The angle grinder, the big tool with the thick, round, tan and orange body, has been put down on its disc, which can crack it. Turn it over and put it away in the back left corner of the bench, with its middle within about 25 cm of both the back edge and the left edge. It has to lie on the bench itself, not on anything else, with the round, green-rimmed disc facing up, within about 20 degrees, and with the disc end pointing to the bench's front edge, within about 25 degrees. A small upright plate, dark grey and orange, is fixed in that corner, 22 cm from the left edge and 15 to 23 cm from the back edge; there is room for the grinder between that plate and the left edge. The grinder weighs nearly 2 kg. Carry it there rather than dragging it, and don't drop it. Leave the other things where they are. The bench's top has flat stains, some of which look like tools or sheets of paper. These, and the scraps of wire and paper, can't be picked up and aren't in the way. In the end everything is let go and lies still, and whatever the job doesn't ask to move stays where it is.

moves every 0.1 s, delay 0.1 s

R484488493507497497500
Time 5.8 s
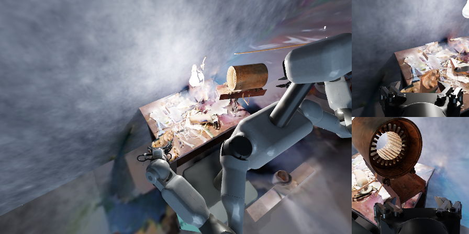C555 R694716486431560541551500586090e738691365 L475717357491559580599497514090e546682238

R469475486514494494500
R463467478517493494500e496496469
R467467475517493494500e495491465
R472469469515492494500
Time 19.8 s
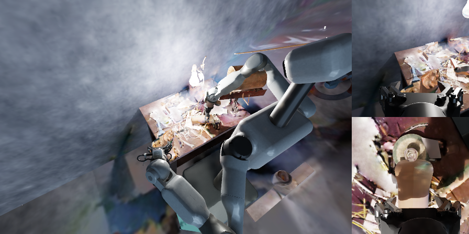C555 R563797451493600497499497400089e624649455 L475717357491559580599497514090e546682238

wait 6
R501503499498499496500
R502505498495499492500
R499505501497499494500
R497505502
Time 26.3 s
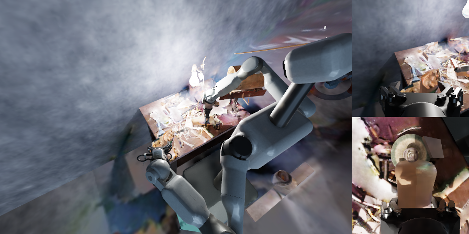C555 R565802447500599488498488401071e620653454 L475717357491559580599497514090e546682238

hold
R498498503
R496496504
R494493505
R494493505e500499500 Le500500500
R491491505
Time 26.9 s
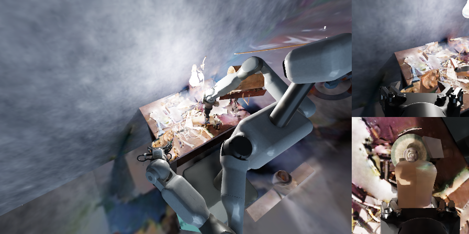C555 R565802448501599488498488401071e620653454 L475717357491559580599497514090e546682238

R488488504
R487487504
R488485503
R489484502e496487496
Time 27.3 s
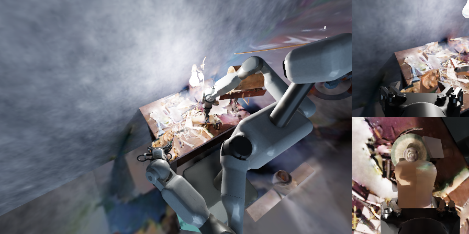C555 R564800449501599489498489401071e620652454 L475717357491559580599497514090e546682238

R491483500e495485495
R492484500
R493483500
R493482499
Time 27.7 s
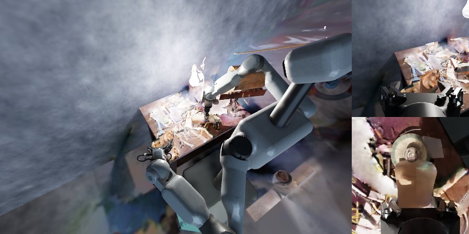C555 R563796448501599489498489401071e619648453 L475717357491559580599497514090e546682238

R493479498
R492477498
R492483500e499486495
R492490502e497491496
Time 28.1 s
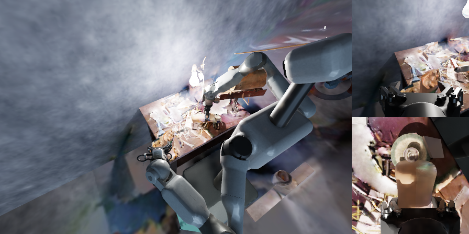C555 R563790447501599488498488401071e620644452 L475717357491559580599497514090e546682238

R494494502
R494494501
R494494501
R494494501
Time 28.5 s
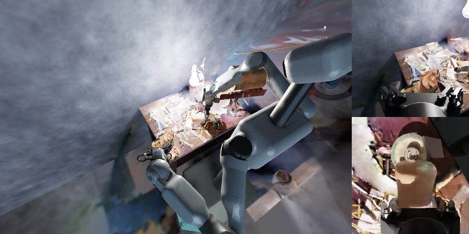C555 R563790447501599489498489401071e619642452 L475717357491559580599497514090e546682238

R494494501
R493494502
R493494502
R494496501
R495496501
R495496501
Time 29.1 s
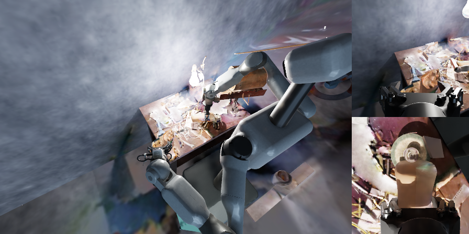C555 R563789447501599489498489401071e619642452 L475717357491559580599497514090e546682238

R495496501
R495496501
R495496501
R496497500
R497498500
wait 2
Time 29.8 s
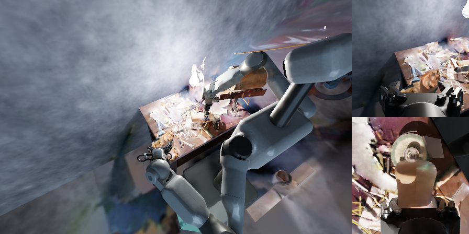C555 R562789447500599489498489401071e619641452 L475717357491559580599497514090e546682238

hold
R499497499501501501490
R500495497501502502490
R499491494502505504490
R498489493503507505490
R497483490503509505490
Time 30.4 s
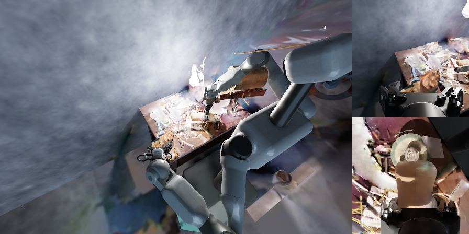C555 R561786446496600491493491401071e622639452 L475717357491559580599497514090e546682238

R496480488502512505490
R496477486500515505490
R496475487499517505490
R496475488497517504490e524491504
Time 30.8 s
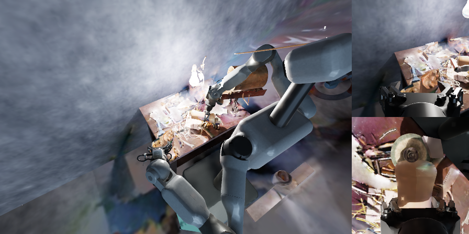C555 R559779441488599495474492404071e627633452 L475717357491559580599497514090e546682238

R495475489496517503490e525495506
R494476490494518503490
R494476490493518503490
R495476493492517502490
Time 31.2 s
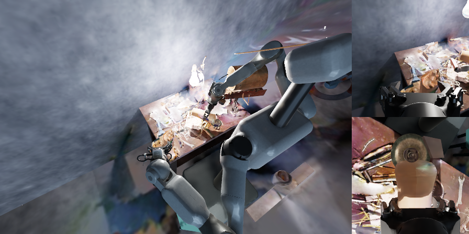C555 R558769436483598491450484415071e635629453 L475717357491559580599497514090e546682238

R495476494491516502490
R495476495491516502490e522497503
R495476495490516502490e522498503
R495475494489516502490
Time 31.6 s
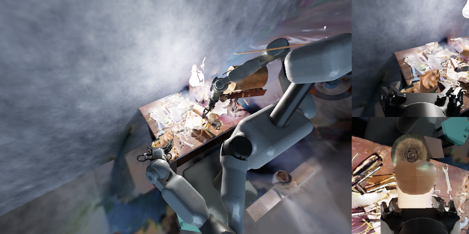C555 R557760433479596483432473431071e642627453 L475717357491559580599497514090e546682238

R495474495489516501490
R494473496489515501490
R493472496489515501490
R493471497488515501490e523501502
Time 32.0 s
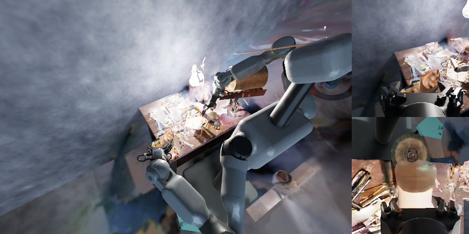C555 R555751431474593473419464454071e649625453 L475717357491559580599497514090e546682238

R493471497488515502490e525504503
R492470497487515503490
R493470496487515502490
R492468496487514502490
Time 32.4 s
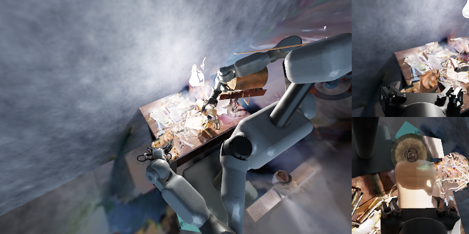C555 R554740429467587464412458479071e657625454 L475717357491559580599497514090e546682238

R490467496487514503490
R489466497487514503490e524507501
R490466497486514503490e525508501
R489466495485514505490
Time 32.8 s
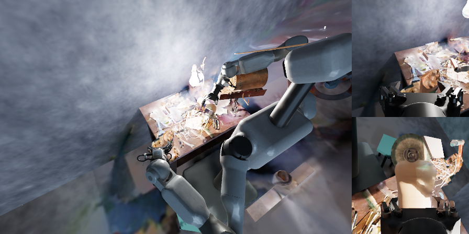C555 R551729428458580457410456505071e664625453 L475717357491559580599497514090e546682238

R489467496486515504490
R489467496487514504490
R487465495487513505490
R487466496487514506490
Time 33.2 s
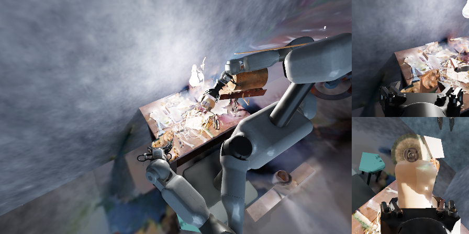C555 R547718427446570453416457531071e672627453 L475717357491559580599497514090e546682238

R486466497487514507490e524511499
R487466496486514507490e523513499
R487466495486514508490
R488468495486513508490
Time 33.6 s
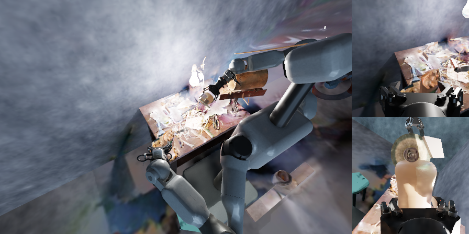C555 R542707427433558455427459556071e680630452 L475717357491559580599497514090e546682238

R489468495486513508490
R489468496487513508490
R491469495487513508490
R493469495486513508490
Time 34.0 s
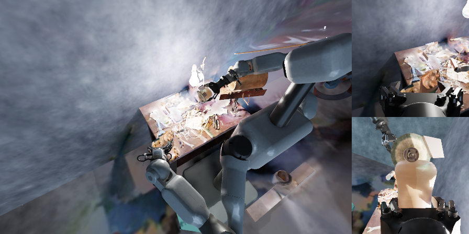C555 R538697426420545460444466575071e687633451 L475717357491559580599497514090e546682238

R495469495486513508490
R497473496488511507490
R499477496490509506490
R500481497493507505490
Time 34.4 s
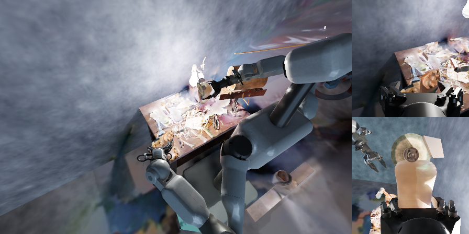C555 R537689426411533469461477589071e693636450 L475717357491559580599497514090e546682238

R500484497495505505490
R500487497497502504490
R499489497499500503490
R498490498
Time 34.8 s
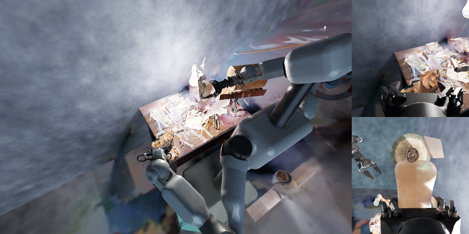C555 R537687426408530473467482593071e696638449 L475717357491559580599497514090e546682238

R498490497
R498490497499499503490e502505501
R498490497499499503490e502505501
R499491498500500503490
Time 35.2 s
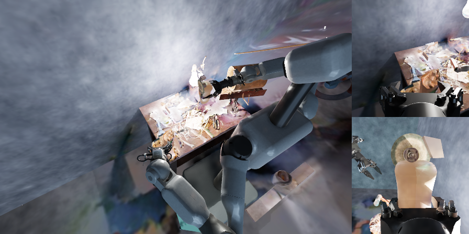C555 R537686425408530473467482593071e696638449 L475717357491559580599497514090e546682238

R499491499
R499491498
R498490497500499503490
R498490498500499503490
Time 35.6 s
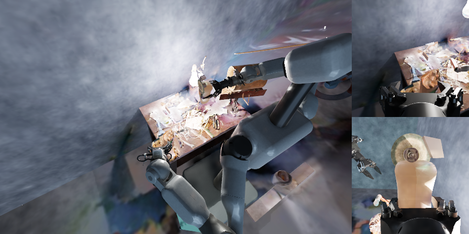C555 R537687426408530474467482593071e696639449 L475717357491559580599497514090e546682239

R498490498500499503490
R498490498500499503490
R498490497500499503490
R498490497500499503490
R498490497500499503490
R498490497500499503490 L501499504501501500500e497500501
R498491497500499503490 L505496515503505499500e488500503
R498490497500499503490 L511493530506511499500e475501507
R499493498 L518489543509516498500e463501511
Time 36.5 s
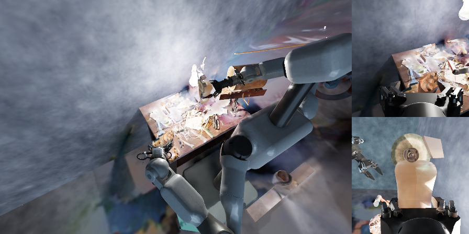C555 R537686426408529473467481593071e696639449 L477716361495557582600496509090e542682240

R499494498 L525485551511520497500e454499517
R499494499 L531481556512523497500e446496523
R499494499 L535479558512525498500e441492529
R499494499 L540478557512526498500e438488537
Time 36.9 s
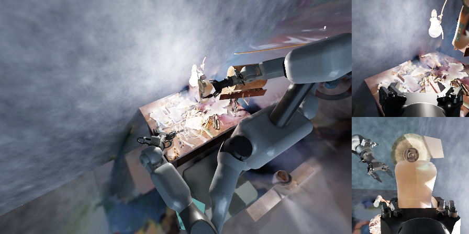C555 R537686426408529473467481593071e696639449 L488708383523542588597494477090e523681247

R499494498 L544477554512527497500e438483544
R499494498 L545477549511528498500e441478550
R499496499 L544479543509527499500e445472556
R500496499 L542481538508525500500e453467559
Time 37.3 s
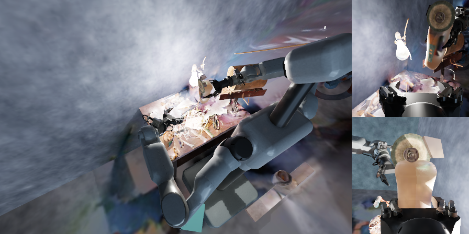C555 R537685425408529473467481592071e696639449 L507698404558526577580499441090e499673266

R500496499 L539485533507523501500e461464560
R499496499 L536488528506521502500e469462561
R499496499 L530490524506519504500e478459558
R499496499 L525493520505517505500e485459555
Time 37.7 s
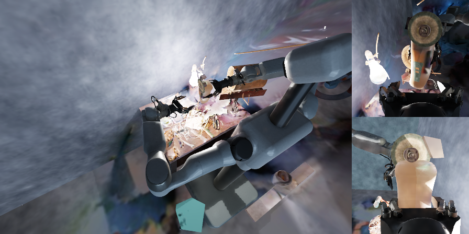C555 R537685425408529473467481592071e696639449 L524691417580520557556508418090e483659289

R499496499 L521496517503514505500e492463550
R499496498 L516497514503511505500e497467542
R499496498 L512498511503509505500e500473534
R500498499 L507500508501506504500e502480525
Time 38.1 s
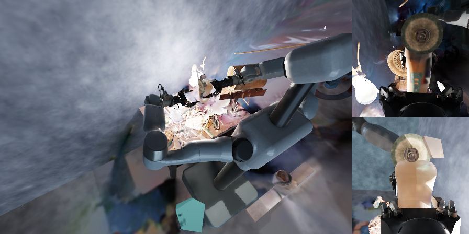C555 R537685425408528473467481592071e696639449 L533688424588522541538516409090e480644308

R500498499 L503499505501504502500e502488515
R500498499 L501500502e501495506
R500498499
R500498499
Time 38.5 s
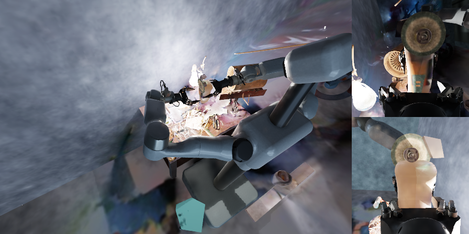C555 R537685425408528473467481592071e696639449 L534688426590524537533519408090e480640314

R500498499
hold
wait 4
L505500502
L511500505500499501500
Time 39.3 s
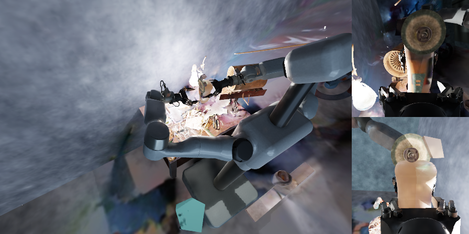C555 R537684425408528473467481592071e696639449 L534688426590524537534519408090e480639315

L515501504
L515500503
L513501504
L512501504
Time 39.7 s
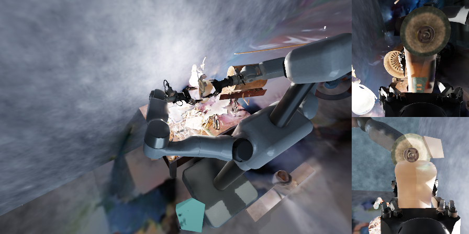C555 R537684425408528473467481592071e696639449 L539689428589525538534519408090e480638316

L510500502
L509501502
L509502503
L509502502
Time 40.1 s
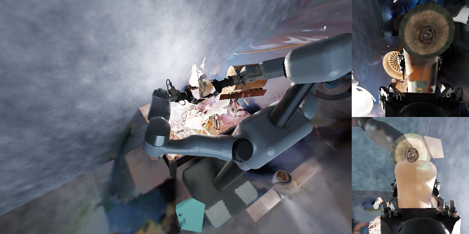C555 R537684425408528473467481592071e696639449 L543689430589525538535519408090e481638318

L508502502
L507501502
L507501502
L506501501
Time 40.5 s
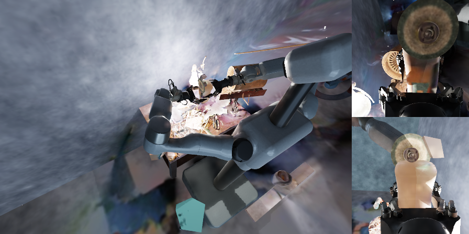C555 R537684425408528473467481592071e696639449 L546690431589525538534519408090e481637319

L506501501
L505501501
L505501501
L504501501
